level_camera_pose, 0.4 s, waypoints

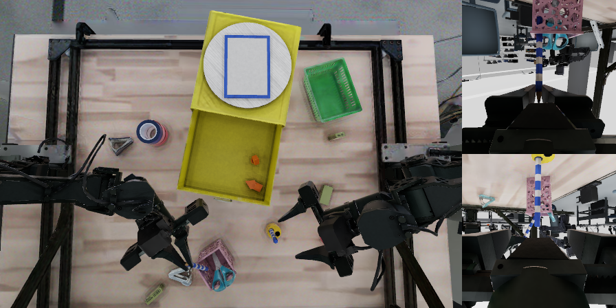R 139 548 -134, -81 43 -39, 43 -2 -90, 78. L -81 528 -180, 55 16 -82, 83 1 56, 8. Camera 699, 2 100 8, 100 -2 0
R535637216419543461543498410078 L480632205555516418583501556008

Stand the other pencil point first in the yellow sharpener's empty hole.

R535637216419543461543498410079 L480615206556516418583500556000
